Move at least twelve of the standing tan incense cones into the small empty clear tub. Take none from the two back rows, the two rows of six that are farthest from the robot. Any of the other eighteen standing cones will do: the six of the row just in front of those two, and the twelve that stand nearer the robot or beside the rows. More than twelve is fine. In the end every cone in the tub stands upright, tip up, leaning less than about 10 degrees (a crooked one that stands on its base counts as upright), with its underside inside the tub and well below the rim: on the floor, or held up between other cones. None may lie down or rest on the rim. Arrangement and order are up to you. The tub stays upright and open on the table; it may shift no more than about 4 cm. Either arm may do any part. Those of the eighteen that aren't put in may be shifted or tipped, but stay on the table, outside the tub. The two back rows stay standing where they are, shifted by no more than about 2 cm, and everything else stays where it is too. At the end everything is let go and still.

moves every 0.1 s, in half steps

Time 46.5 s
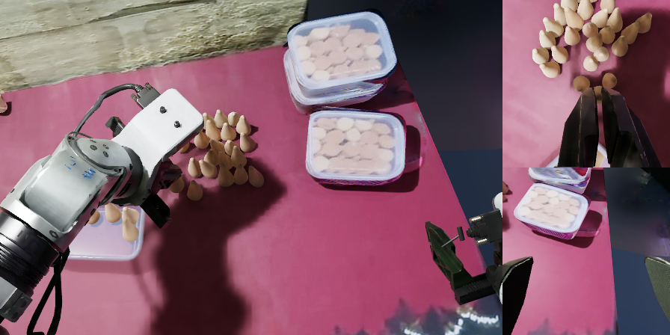C568 R552655297479560577596500527082e545648230 L478675315535587534568502426005e445624261

L490458490498488498500
L483460486498484498500
L470474477498474498500
L460488468498466498500
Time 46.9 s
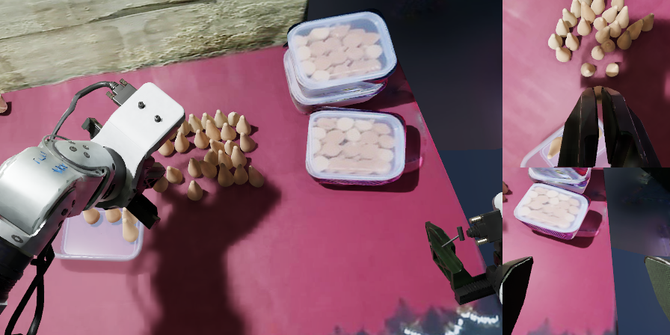C568 R552655297479560577596500527082e545648230 L473670312530587538576502436005e441624259

L451494462500460498500
L446490465503456497500
L446488467503458497500
L447488472503460497500e473520457
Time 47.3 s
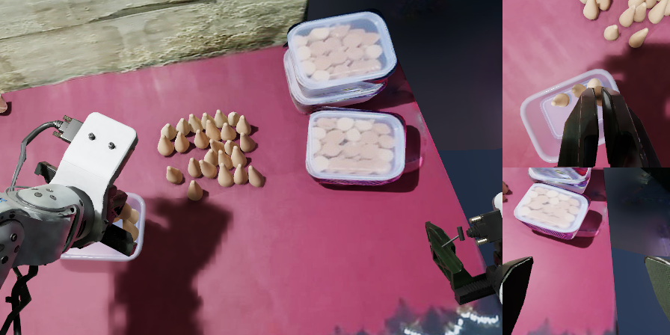C568 R552655297479560577596500527082e545648230 L463671305518588544591502458005e436630251

L462490479503470497500e474506468
L475494482501478494500
L492498492501488494500
L497498495501494496500
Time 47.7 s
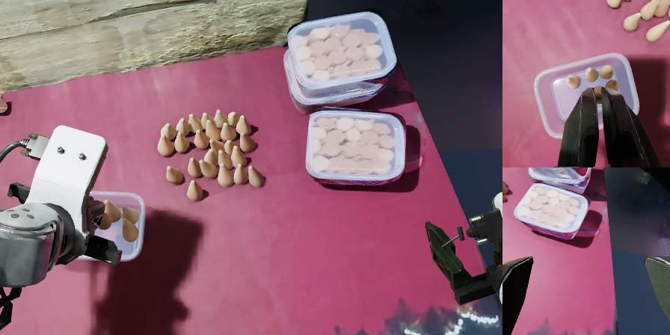C568 R552655297479560577596500527082e545648230 L459670303514587547595501469005e433631247

hold
hold
hold
L498502498
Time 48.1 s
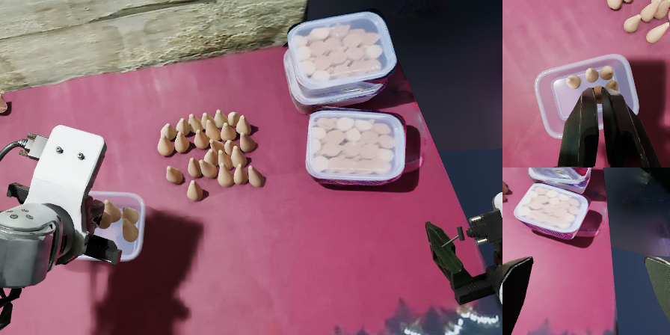C568 R552655297479560577596500527082e545648230 L459670303514587548595501469005e433632247

hold
hold
L502512500
L504522501
L502538500
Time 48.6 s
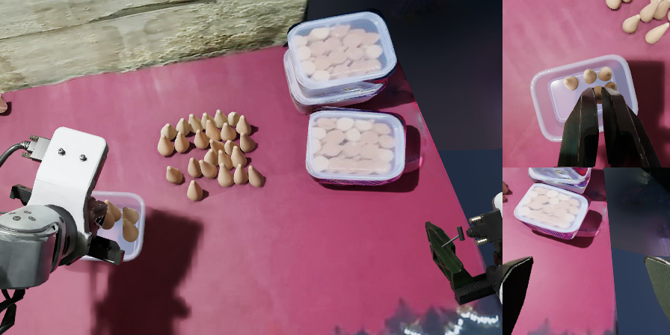C568 R552655297479560577596500527082e545648230 L459672303515587548595500470005e434632247

L498546500
L496544499
L496538501
L498528500
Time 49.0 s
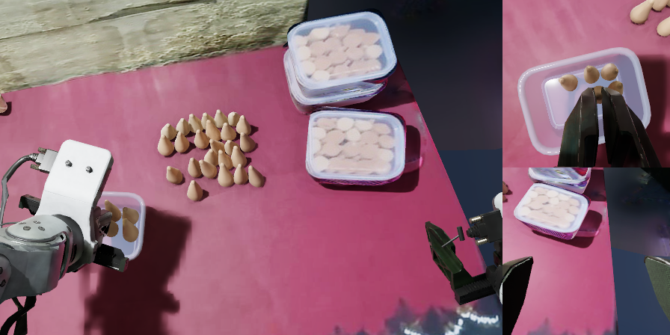C568 R552655297479560577596500527082e545648230 L459678303515587548595500470005e434634245

L500524500
L502518498
L502514498
L500508498
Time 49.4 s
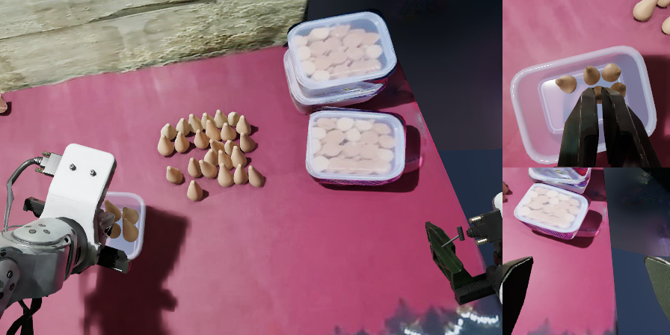C568 R552655297479560577596500527082e545648230 L459680303515587548595500470005e434635245

L500506498
L500506498500500502514
L500504498500500502509
L500504498
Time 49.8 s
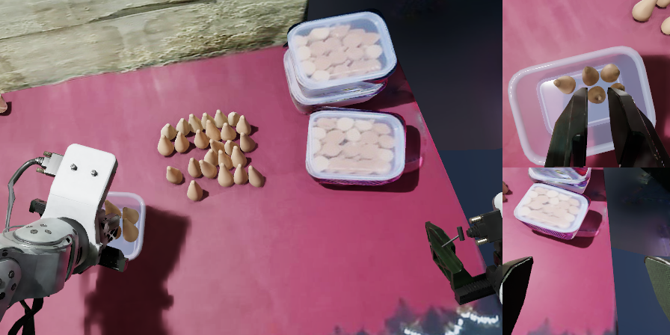C568 R552655297479560577596500527082e545648230 L460681303515587548595500470015e434635245

L498504498
L501504496
L501504496
L499494496
L499484494
L505468495
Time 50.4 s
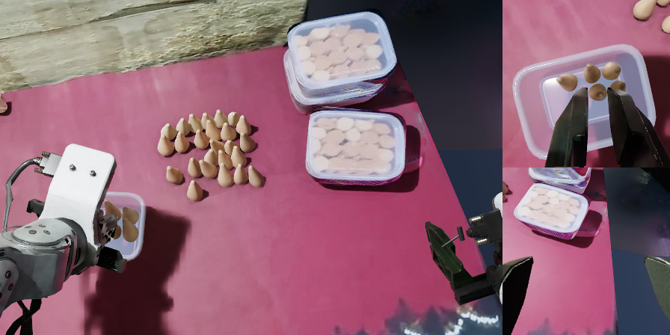C568 R552655297479560577596500527082e545648230 L459679303514587548595501470015e435635245

L511458498
L529468509
L546484516
L575498531498498500500
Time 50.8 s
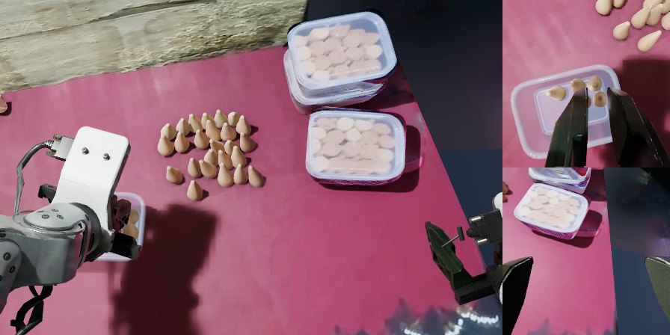C568 R552655297479560577596500527082e545648230 L465673306514586549596501471015e439634250

L595504542e571496559
L608512547496496501500e586488562
L602518549497494503500
L581526539497496505500
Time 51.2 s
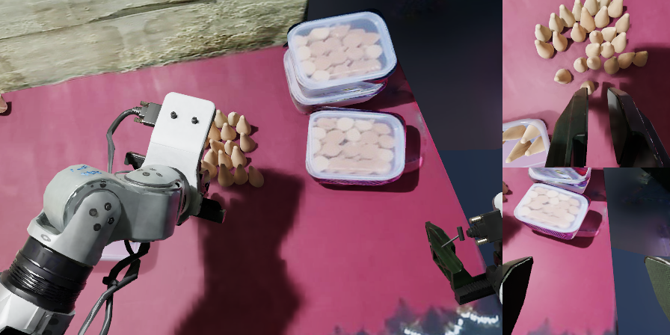C568 R552655297479560577596500527082e545648230 L486674314516586548596498472015e453633259

L552524534498494508500
L521518517499496506500
L506510508
hold
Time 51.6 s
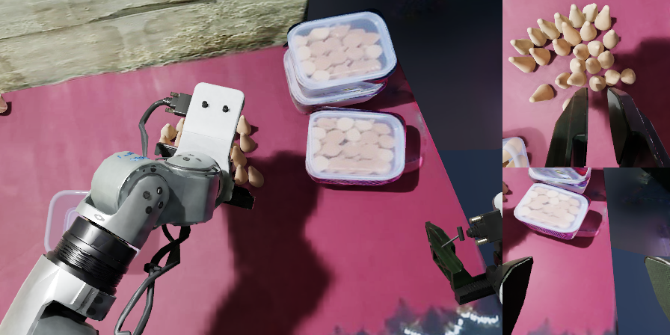C568 R552655297479560577596500527082e545648230 L490677317513587547597500475015e460631262

hold
L504498501
L504498501
L504496501
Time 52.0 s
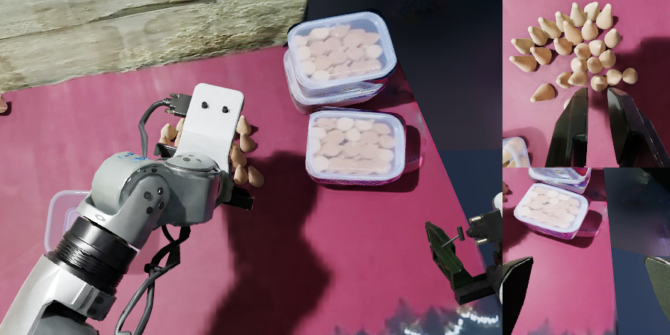C568 R552655297479560577596500527082e545648230 L490677317512587547597500474015e460631262

L504496501
L504496501
L504498501
L504498501
L504498501
hold
L504508509
L507518516
L504526517
L501530515
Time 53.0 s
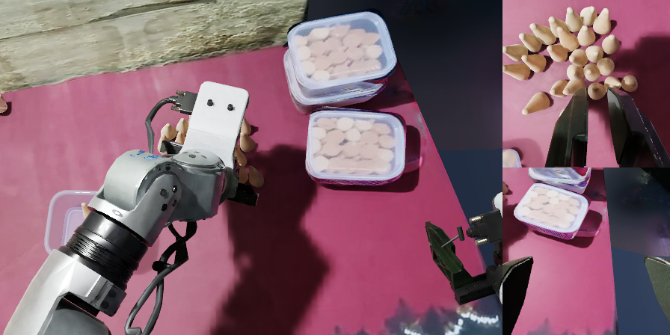C568 R552655297479560577596500527082e545648230 L491680319513587547597500474015e462630263

L500524508
L499518506
L499508504
hold
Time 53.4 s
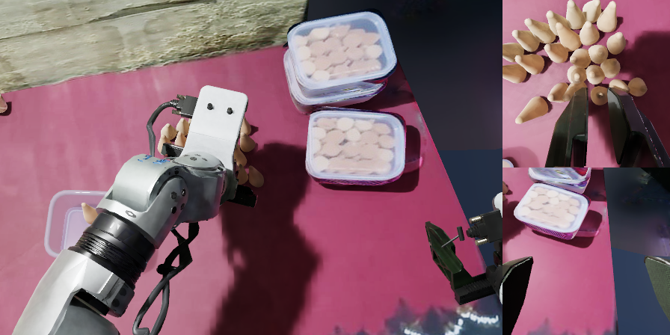C568 R552655297479560577596500527082e545648230 L491683320512587547597500474015e464629263

L502498500502502502495
L502498500502502502495
L504498501502502500493
L502500500502502500494
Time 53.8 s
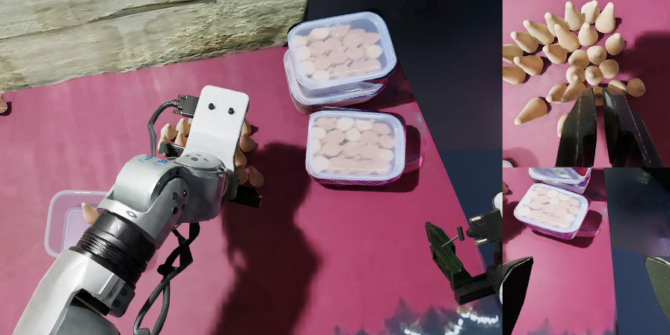C568 R552655297479560577596500527082e545648230 L491683320513587548596500474007e464629263

L502500500502502500495
L500500500500500502495
L498502500500500502495
L498492500500500502504
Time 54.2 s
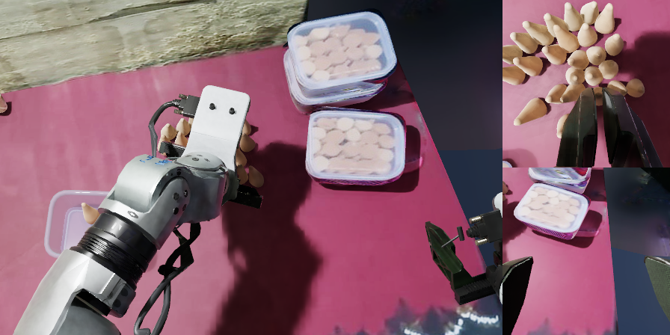C568 R552655297479560577596500527082e545648230 L491683320512587548596501474006e464629263

L500480500
L502464500
L504454499
L499450496
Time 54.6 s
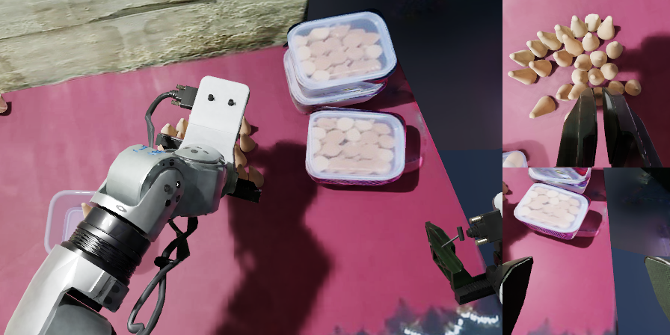C568 R552655297479560577596500527082e545648230 L490677320511587548596502474006e462629264

L493450494
L480454487498498498500
L469460481
L443472469499496496500
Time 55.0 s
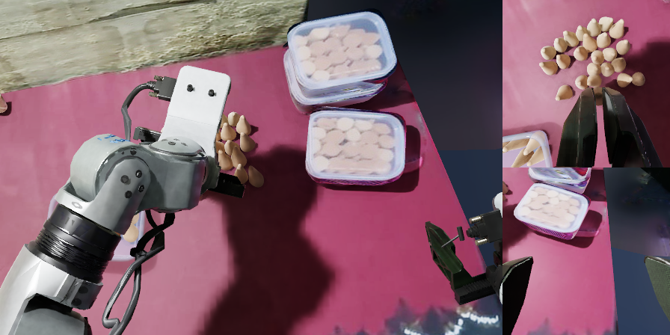C568 R552655297479560577596500527082e545648230 L485671318509587548597503476006e456629263

L425480459501496496500
L410484453501496496500
L406484452503496495500
L406488452503494495500
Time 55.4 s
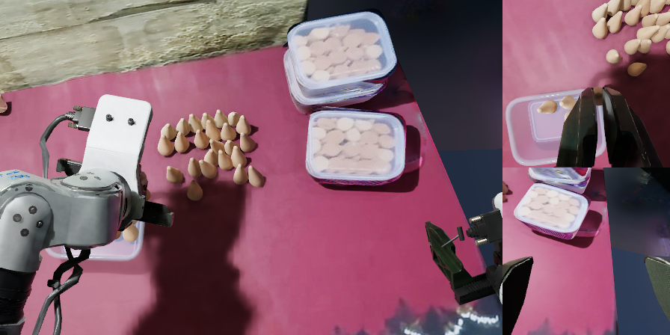C568 R552655297479560577596500527082e545648230 L466670309507588548598503481006e443633255

L412492456503494495500
L435492469503496495500
L454494477e456484466
L478496489e475486482
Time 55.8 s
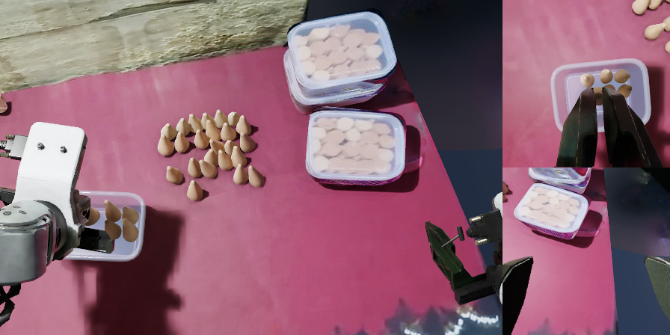C568 R552655297479560577596500527082e545648230 L454669304506587549599502484006e434632247

L491500494
L505504495
L501504496
L499502496
L499502496
L499502496
L499502496
L499502496
L498502498
L499504496
L498502498
L497502497
L499518496
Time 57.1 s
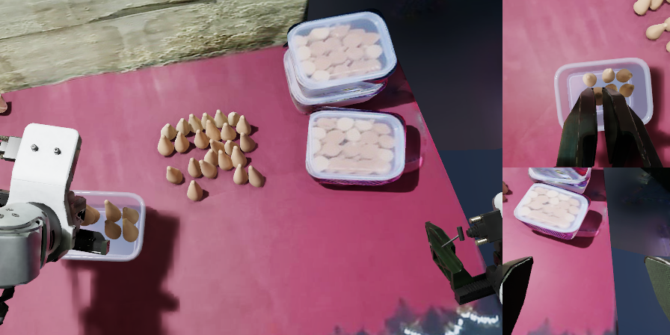C568 R552655297479560577596500527082e545648230 L454669304508587550599501483006e432632246

L499532494
L497544495
L497544497
L494540499
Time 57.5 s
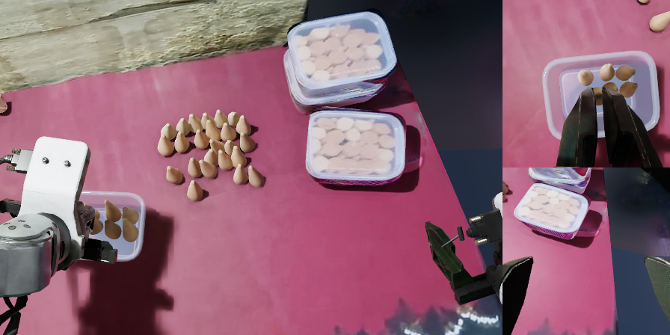C568 R552655297479560577596500527082e545648230 L455676303509587549598500483006e433634244

L491538496
L493530496
L496524499
L496518499
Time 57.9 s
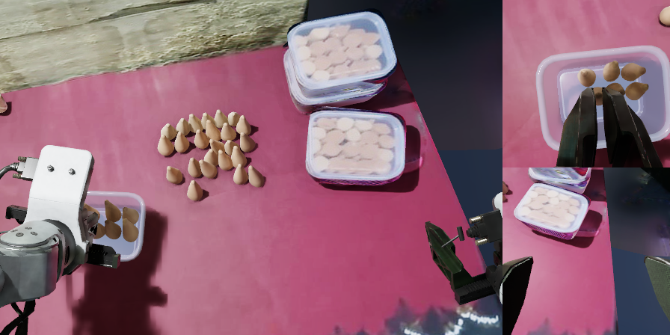C568 R552655297479560577596500527082e545648230 L455680303508586550599500483006e433635243

L495514497
L495508497
L495506497
L495506497498498502514
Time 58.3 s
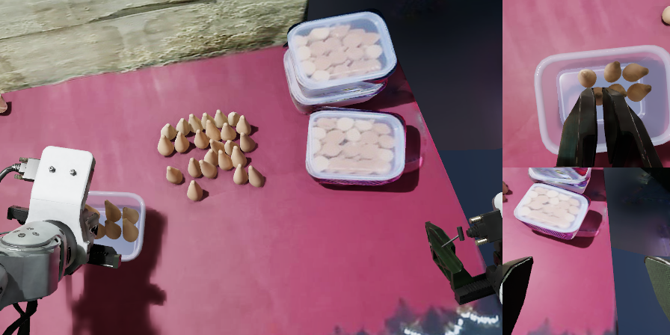C568 R552655297479560577596500527082e545648230 L455681303508586550599501483008e434635243

L495506497498498502506
L497504497
L497502497
L495502497
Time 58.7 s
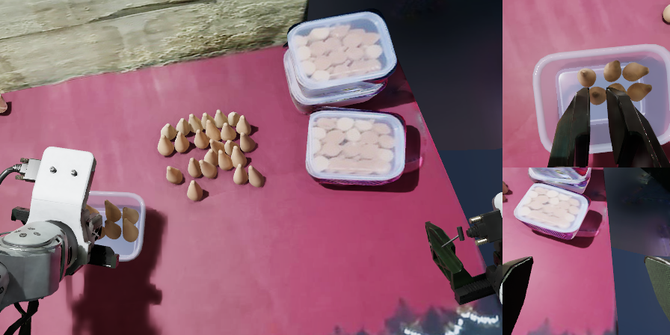C568 R552655297479560577596500527082e545648230 L455681303508587549599501483013e434635243

L497502497
L497502497
L495492495
L495482493
L501466494500502498500
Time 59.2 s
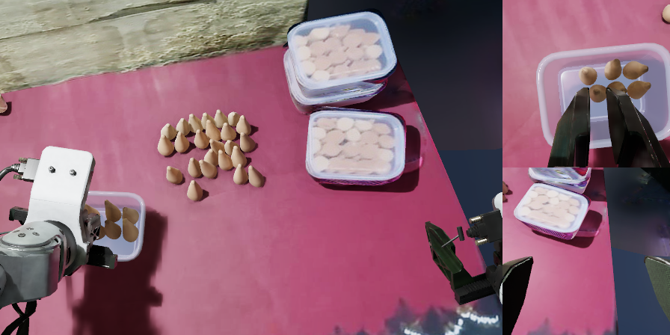C568 R552655297479560577596500527082e545648230 L454680303507587549599501483013e434635244

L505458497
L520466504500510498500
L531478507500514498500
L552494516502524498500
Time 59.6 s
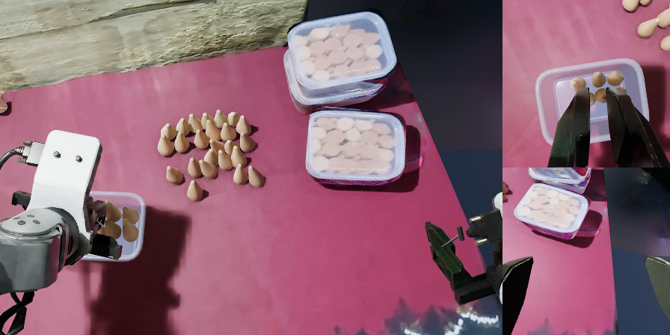C568 R552655297479560577596500527082e545648230 L459673305512586550597500476013e434633247

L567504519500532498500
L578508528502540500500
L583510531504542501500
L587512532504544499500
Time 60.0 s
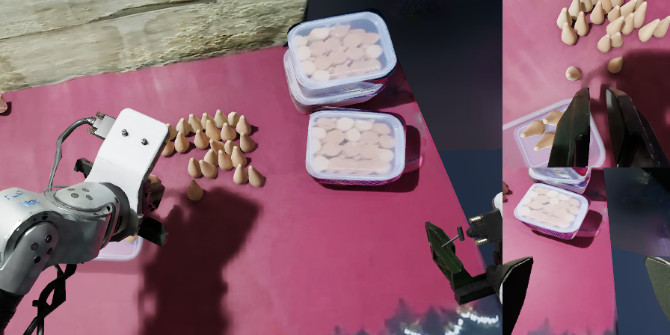C568 R552655297479560577596500527082e545648230 L475672310527583548588499452013e441631254

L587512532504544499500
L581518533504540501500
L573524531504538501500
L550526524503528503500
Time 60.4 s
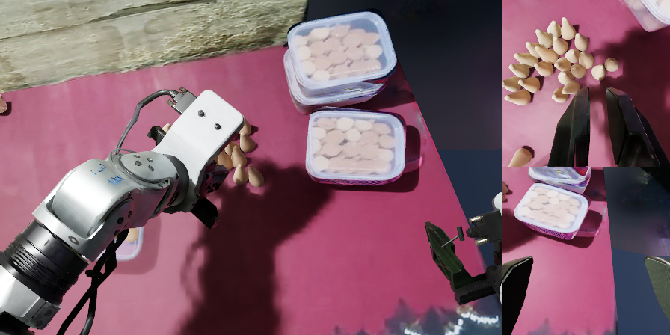C568 R552655297479560577596500527082e545648230 L492674316540581542572499431013e450627262

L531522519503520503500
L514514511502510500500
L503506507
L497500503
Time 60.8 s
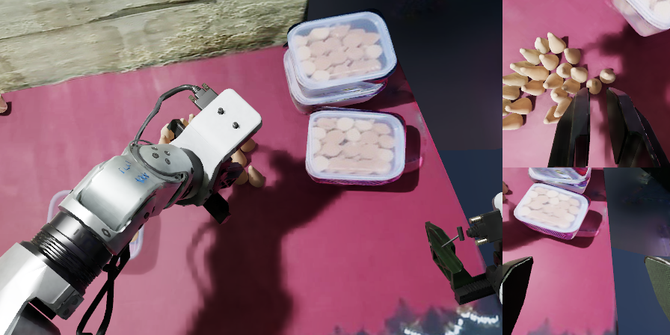C568 R552655297479560577596500527082e545648230 L495677318543581540568500426013e454627263

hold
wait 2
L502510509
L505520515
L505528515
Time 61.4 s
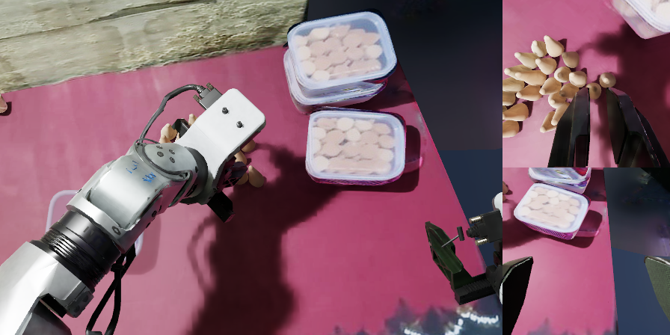C568 R552655297479560577596500527082e545648230 L496679319543581539567500426013e456627264

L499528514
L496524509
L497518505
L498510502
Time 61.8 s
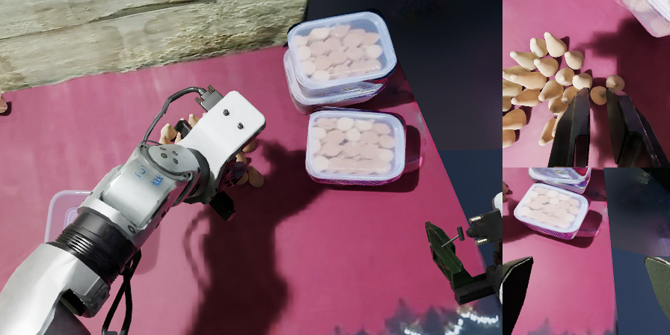C568 R552655297479560577596500527082e545648230 L496682320543581540568500427013e459628264

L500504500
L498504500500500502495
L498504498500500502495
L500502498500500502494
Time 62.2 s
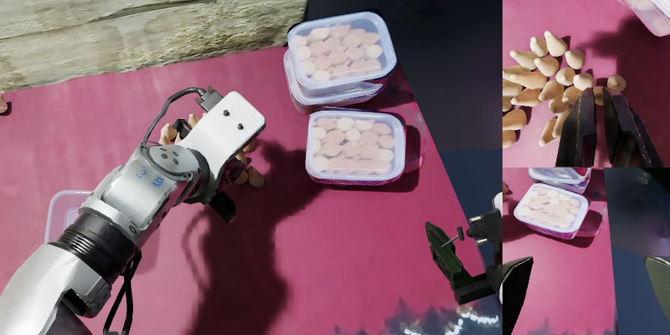C568 R552655297479560577596500527082e545648230 L496683320543581540568501426007e459628264

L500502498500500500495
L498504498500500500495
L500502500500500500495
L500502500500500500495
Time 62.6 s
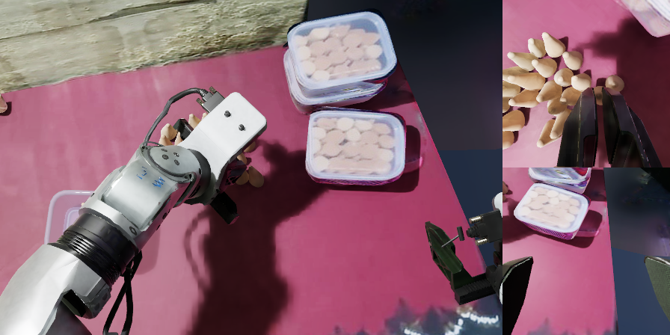C568 R552655297479560577596500527082e545648230 L496683320543581540568501426006e459628264

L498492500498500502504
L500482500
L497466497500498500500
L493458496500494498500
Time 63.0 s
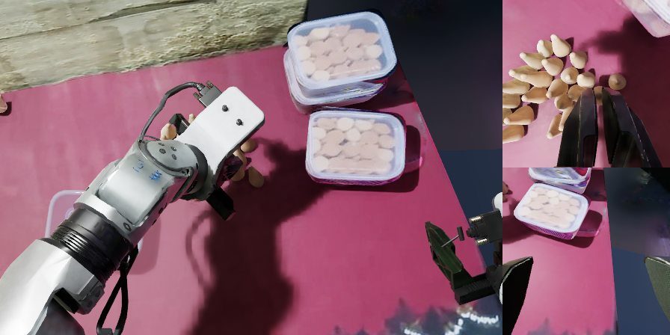C568 R552655297479560577596500527082e545648230 L495679320541581541568502427006e457627264

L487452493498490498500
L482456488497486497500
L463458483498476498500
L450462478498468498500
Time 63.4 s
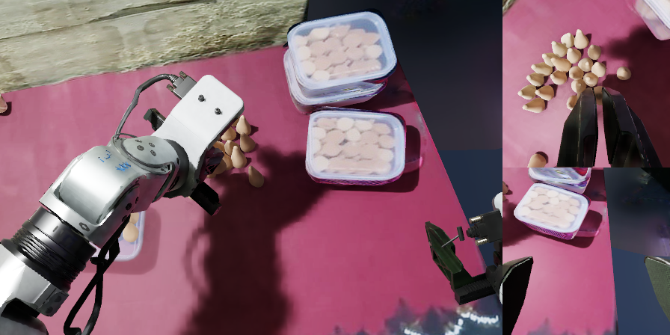C568 R552655297479560577596500527082e545648230 L488672319535582545576503435006e450626263

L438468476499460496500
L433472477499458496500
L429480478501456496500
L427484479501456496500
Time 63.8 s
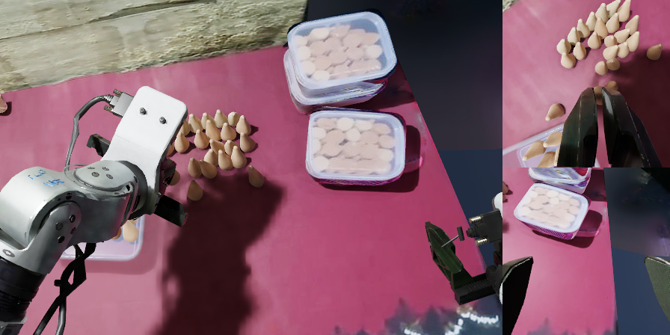C568 R552655297479560577596500527082e545648230 L475670314522582553591503458006e443631256

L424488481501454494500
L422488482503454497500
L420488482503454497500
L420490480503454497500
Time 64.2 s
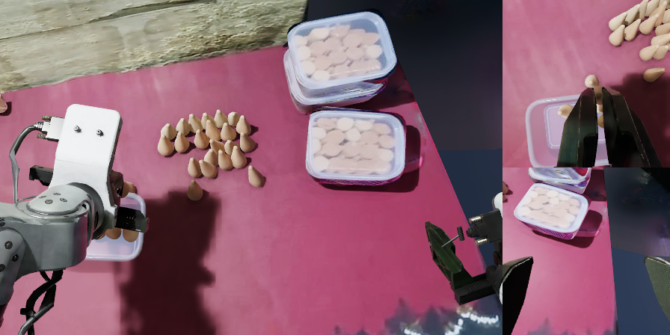C568 R552655297479560577596500527082e545648230 L461669310507582557599502485006e439635249

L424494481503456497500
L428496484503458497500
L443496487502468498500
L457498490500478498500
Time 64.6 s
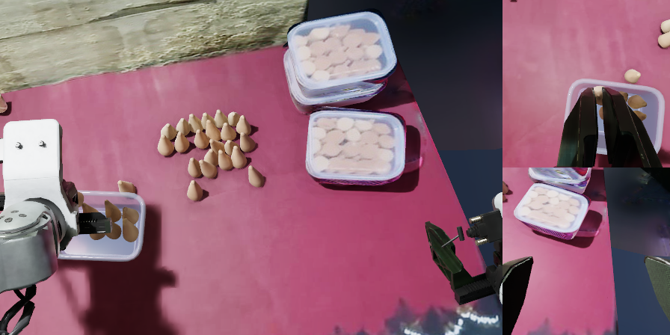C568 R552655297479560577596500527082e545648230 L450669308494581558600502507006e437638244

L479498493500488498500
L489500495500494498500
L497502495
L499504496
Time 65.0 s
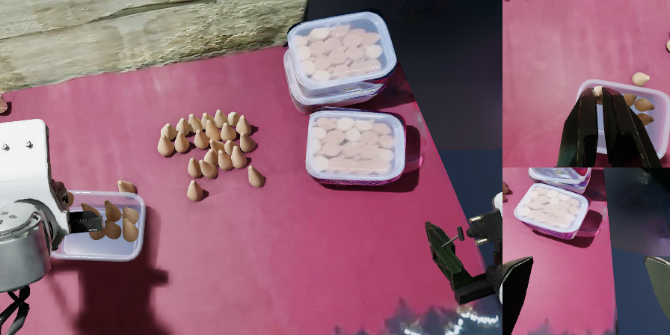C568 R552655297479560577596500527082e545648230 L448669308492581559599501511006e436638243

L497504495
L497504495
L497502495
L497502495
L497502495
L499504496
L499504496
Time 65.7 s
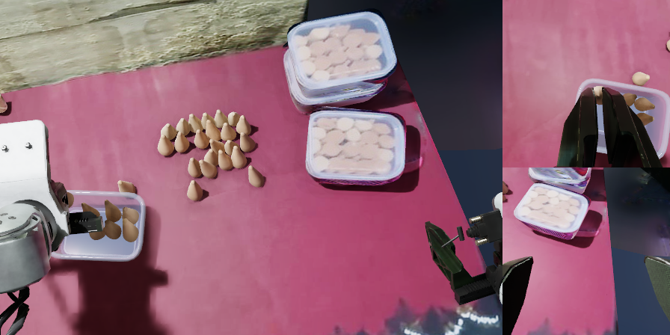C568 R552655297479560577596500527082e545648230 L448669307492581559599501511006e436638243

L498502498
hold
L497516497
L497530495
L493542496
